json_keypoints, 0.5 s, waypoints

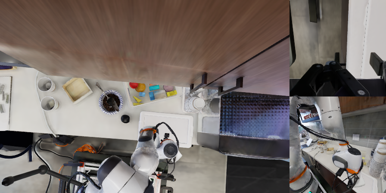R 252 -244 22, 0 0 -100, 100 4 0, 53. Camera 350 -92 1560, 11 1 -99, 13 -99 1
{"arm": {"points": [252.0, -244.6, 141.8, 216.1, -245.9, 21.7, 288.6, -242.6, 22.0]}}

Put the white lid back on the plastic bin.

{"arm": {"points": [253.5, -245.4, 141.3, 219.9, -246.9, 21.2, 288.0, -243.8, 21.5]}}
